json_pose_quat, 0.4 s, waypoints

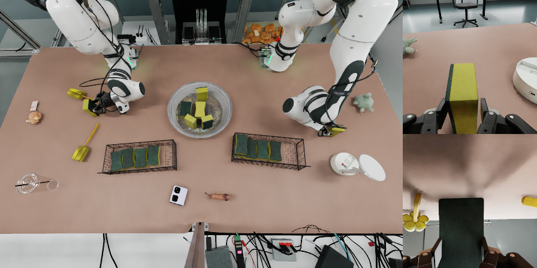R 340 -629 65, 12 -94 -33, 99 13 0, 55. L 495 718 60, 17 85 -50, 98 -20 -1, 49. Camera 829 25 931, -34 -1 -94, 0 100 -1
{"right": {"position": [0.340, -0.629, 0.065], "rotation": [0.434, 0.540, 0.613, -0.381], "gripper": 0.055}, "left": {"position": [0.495, 0.718, 0.060], "rotation": [0.318, -0.672, -0.547, -0.384], "gripper": 0.049}}

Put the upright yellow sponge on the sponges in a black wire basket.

{"right": {"position": [0.333, -0.627, 0.075], "rotation": [0.429, 0.541, 0.617, -0.377], "gripper": 0.015}, "left": {"position": [0.497, 0.711, 0.062], "rotation": [0.317, -0.671, -0.548, -0.386], "gripper": 0.048}}
